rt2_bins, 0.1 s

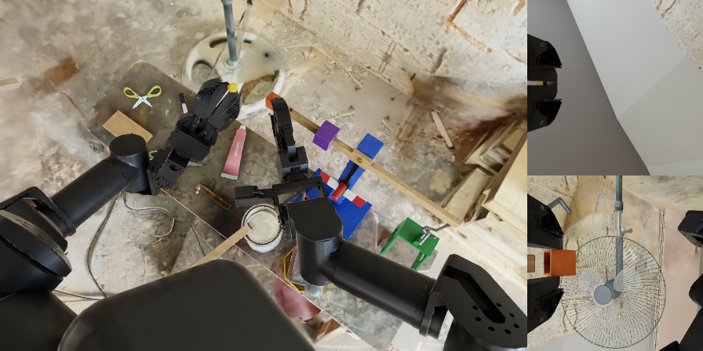R 493 232 346, 67 74 0, 0 0 100, 32. L 396 274 486, 54 -32 78, -18 86 48, 4. Camera 148 18 995, 29 21 -93, 58 -81 0

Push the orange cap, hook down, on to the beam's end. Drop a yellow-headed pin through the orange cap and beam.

0 128 126 128 128 128 128 255 128 128 128 128 128 128 255
